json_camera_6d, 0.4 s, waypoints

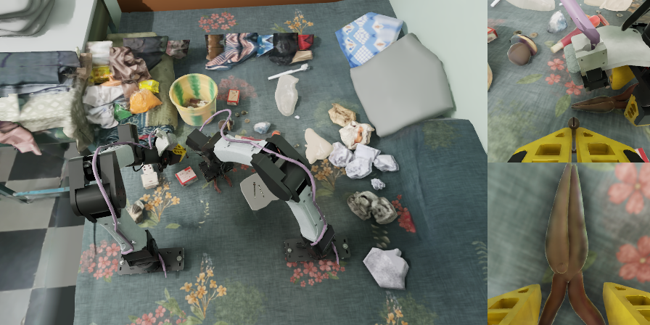R -97 35 1068, -7 31 95, 85 -48 22, 44. L -209 -36 1019, 85 -12 52, 38 81 -44, 3. Camera 981, -1 -46 -89
{"right": {"position": [-0.097, 0.035, 1.068], "rotation": [-0.522, -0.821, 0.230, 0.850, -0.479, 0.221], "gripper": 0.044}, "left": {"position": [-0.209, -0.036, 1.019], "rotation": [0.365, -0.574, -0.733, 0.383, 0.810, -0.444], "gripper": 0.003}}

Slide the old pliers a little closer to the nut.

{"right": {"position": [-0.085, 0.045, 1.031], "rotation": [-0.513, -0.852, 0.106, 0.847, -0.481, 0.228], "gripper": 0.002}, "left": {"position": [-0.209, -0.036, 1.019], "rotation": [0.365, -0.574, -0.733, 0.383, 0.810, -0.444], "gripper": 0.000}}
